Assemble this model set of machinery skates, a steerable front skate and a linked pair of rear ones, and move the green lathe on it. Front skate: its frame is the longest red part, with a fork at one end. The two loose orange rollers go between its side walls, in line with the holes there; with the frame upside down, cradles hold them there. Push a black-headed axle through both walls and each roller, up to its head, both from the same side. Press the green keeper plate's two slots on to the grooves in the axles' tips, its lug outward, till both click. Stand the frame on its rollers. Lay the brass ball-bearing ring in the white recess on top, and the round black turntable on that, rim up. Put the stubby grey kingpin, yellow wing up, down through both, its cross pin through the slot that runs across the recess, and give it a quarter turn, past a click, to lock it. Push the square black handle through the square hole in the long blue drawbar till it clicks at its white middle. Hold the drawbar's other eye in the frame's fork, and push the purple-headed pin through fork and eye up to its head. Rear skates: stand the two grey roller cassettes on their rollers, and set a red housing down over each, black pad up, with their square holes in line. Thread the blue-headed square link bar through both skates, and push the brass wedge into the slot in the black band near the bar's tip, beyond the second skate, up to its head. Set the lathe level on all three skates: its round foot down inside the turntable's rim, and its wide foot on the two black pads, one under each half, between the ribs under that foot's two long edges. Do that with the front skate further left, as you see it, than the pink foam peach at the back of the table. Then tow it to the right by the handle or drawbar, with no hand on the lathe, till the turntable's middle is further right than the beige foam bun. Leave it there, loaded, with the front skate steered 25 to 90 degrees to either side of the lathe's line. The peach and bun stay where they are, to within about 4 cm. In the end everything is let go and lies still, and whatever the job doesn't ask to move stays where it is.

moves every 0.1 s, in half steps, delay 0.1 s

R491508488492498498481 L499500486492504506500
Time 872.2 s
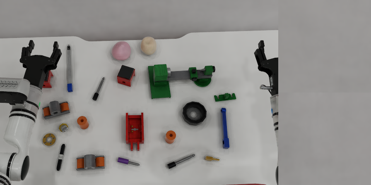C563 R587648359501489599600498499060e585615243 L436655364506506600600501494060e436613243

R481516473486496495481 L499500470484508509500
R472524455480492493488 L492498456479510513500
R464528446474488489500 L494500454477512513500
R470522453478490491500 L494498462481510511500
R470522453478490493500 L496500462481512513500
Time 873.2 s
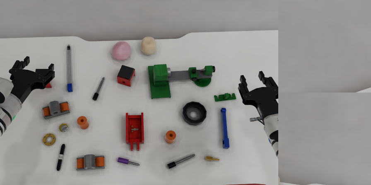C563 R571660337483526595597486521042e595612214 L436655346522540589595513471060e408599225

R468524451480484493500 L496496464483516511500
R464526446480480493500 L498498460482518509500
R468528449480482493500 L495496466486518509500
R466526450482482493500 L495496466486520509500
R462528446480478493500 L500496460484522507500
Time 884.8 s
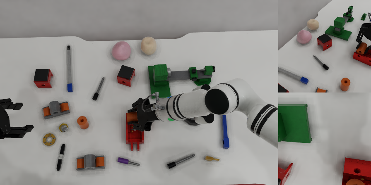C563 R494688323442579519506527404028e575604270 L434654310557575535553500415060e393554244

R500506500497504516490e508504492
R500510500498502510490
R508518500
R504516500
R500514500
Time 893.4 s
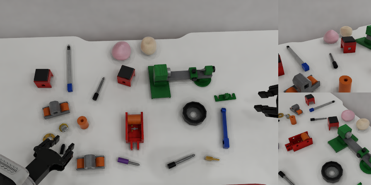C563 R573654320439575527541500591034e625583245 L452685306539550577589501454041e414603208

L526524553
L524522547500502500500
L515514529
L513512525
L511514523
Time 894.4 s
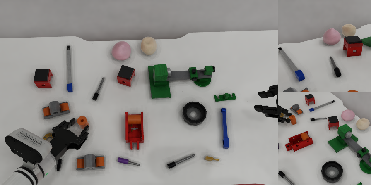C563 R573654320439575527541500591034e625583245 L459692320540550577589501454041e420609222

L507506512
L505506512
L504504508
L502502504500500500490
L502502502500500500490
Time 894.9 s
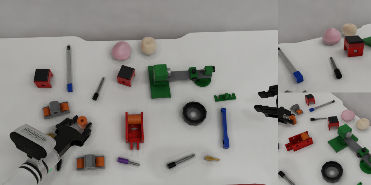C563 R573654320439575527541500591034e625583245 L460693322540550577589501453039e422610225

L500500500500500500462
L500500500500500500467
L500500500500500500473
L500500500500500500473
L500500500500500500473
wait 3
L500484500
L502468500
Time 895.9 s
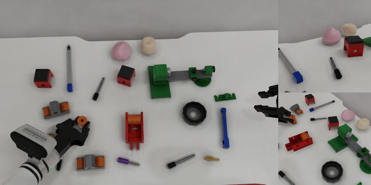C563 R573654320439575527541500591034e625583245 L460693322540550577589501454028e422610225

L508470496488496495490
L514482493476492491490
L518486493472488489490
L520490495471486487490
L522492493469486485490
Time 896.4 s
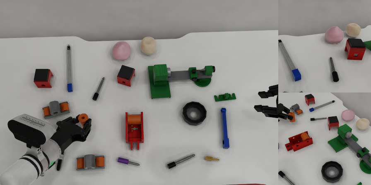C563 R573654320439575527541500591034e625583245 L462688321538559572592487462028e414605225

L520492495469486487490
L520492495469484487490
L520494495469484487490
L520496493469482487490
L520494495470482489490
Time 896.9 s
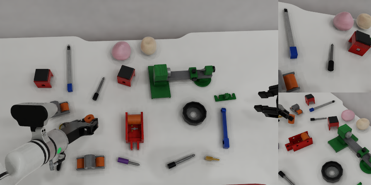C563 R573654320439575527541500591034e625583245 L467686320537572558593466484028e408598236

L524494495470480489490
L522494495470480489490
L522494497471478487490
L520494497472478489490
L520494497472476489490e517500529
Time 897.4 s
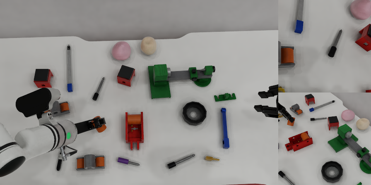C563 R573654320439575527541500591034e625583245 L473685318536583543587454516028e410594247

L522496497472476489490
L522496495472474489490
L522496495472474489490
L522494495472474489490
L522494497474474489490
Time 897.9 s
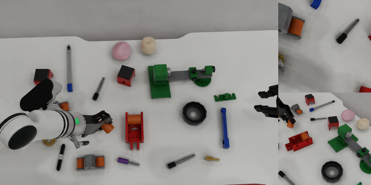C563 R573654320439575527541500591034e625583245 L478684317536588530574454548028e414594254

L522496497474474491490
L524496495474472491490
L524494495474472491490
L524496493474472491490
L522496495474472491490
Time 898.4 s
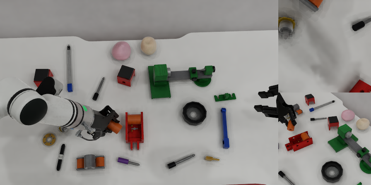C563 R573654320439575527541500591034e625583245 L483683315537591520557461572028e419594260

L524496495474472489490
L524494495476470489490
L524496493476470491490
L524496493474472491490
L524496495474472491490
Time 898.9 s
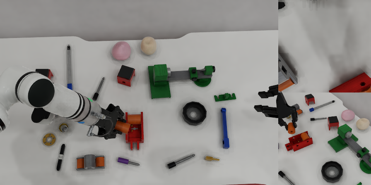C563 R573654320439575527541500591034e625583245 L489682314542590510531475592028e424595264

L524498495476470491490
L524498493476470491490
L524502493476472489490
L522504495480474491490
L514504495486482495490
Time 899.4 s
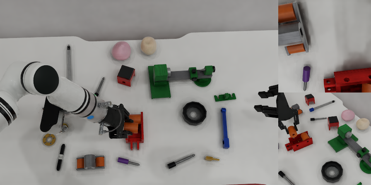C563 R573654320439575527541500591034e625583245 L495682313548588503504494600028e429595266

L508506496492494498490
L502512500
L502516500498498498490
L504514500
L502510498498496500490
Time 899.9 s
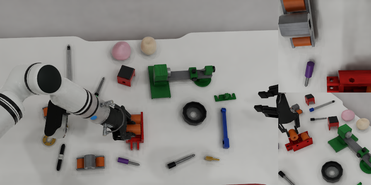C563 R573654320439575527541500591034e625583245 L496684312550587501499499600028e432596266

L500506498
hold
hold
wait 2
L498506500501502514490
L496512500503502530490
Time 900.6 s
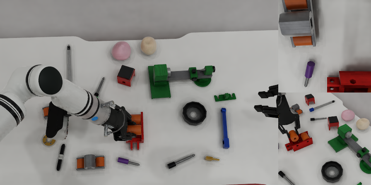C563 R573654320439575527541500591034e625583245 L496686312548588501496500600028e433597266

L506506500503504520490
L506506498502504506490
L500508500
L504504502
L506500502502502498490
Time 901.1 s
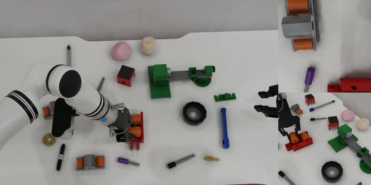C563 R573654320439575527541500591033e625583245 L496688312538593502497499600028e436596269

L506500500500502496490
L502502500500500490490
L502502500501498486490
L498504500499496484490
L498504502499498484490
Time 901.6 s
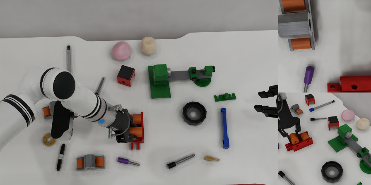C563 R573654320439575527541500591033e625583245 L497689312546589502499498600028e435597267

L500508502498496492490
L500512500
L502510500
L500510500
L502512502
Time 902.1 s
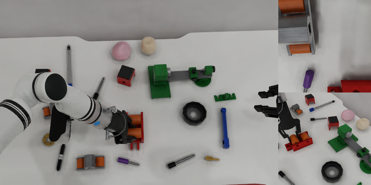C563 R573654320439575527541500591033e625583245 L497691312549587502497499600028e435599266

L502508502
hold
L502498502
hold
L502498502
hold
L502498502500500498514
L500498502500500500505
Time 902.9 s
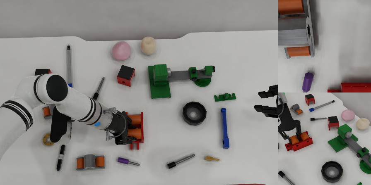C563 R573654320439575527541500591033e625583245 L497692312549587502497499600028e436599266

hold
hold
hold
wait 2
L494492498
L490482498
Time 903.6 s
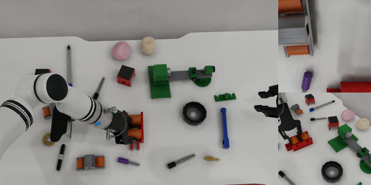C563 R573654320439575527541500591033e625583245 L497692312549587502497499600033e436599266

L484470499
L480464499
L482452499
L486442499
L490438500
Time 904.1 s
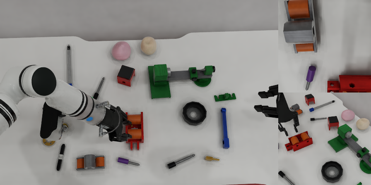C563 R573654320439575527541500591033e625583245 L493683312549587502497500600033e429596265

L492438502
L496464502
L500486502
hold
hold
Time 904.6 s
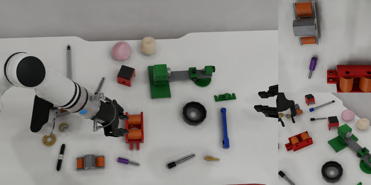C563 R573654320439575527541500591033e625583245 L492674312549587502497499600033e424593265

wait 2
L512498491500496500493
L523498479500490500493
L538500462500486502500
L548500450500482502500
L550496454500486500500
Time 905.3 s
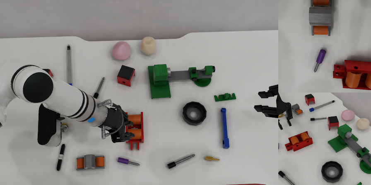C563 R573654320439575527541500591033e625583245 L497673307547588506487500599026e423595263

L548498454500486502500
L550498452500482502500
L556496444500484500500
L533498467502492500500
L529500473502494500500
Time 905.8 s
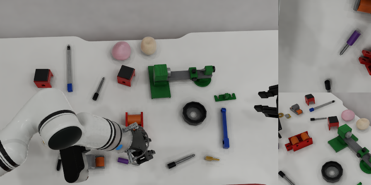C563 R573654320439575527541500591033e625583245 L509672295545589513471500596026e427601258

L527504475500488502500
L536502466498490500500
L529502475500492500500
L523502479500494500500
L517502483
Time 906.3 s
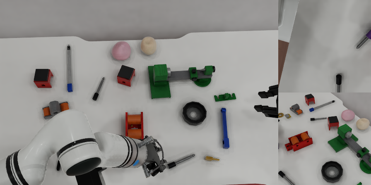C563 R573654320439575527541500591033e625583245 L515673290542589518461500592026e432605255

L512506491500498500500
L510510496
L510514498e502494510
L510514498500498500500e499492514
L508512500
